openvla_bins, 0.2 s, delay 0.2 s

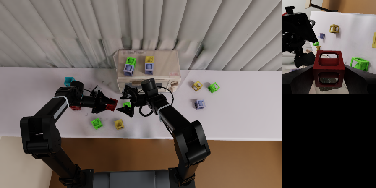R -105 50 803, -91 16 37, -15 72 -68, 72. L -154 55 816, 91 14 39, -39 59 70, 45. Camera 960, 0 -41 -91

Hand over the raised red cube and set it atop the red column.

129 115 125 128 146 148 254 107 124 130 135 106 140 74
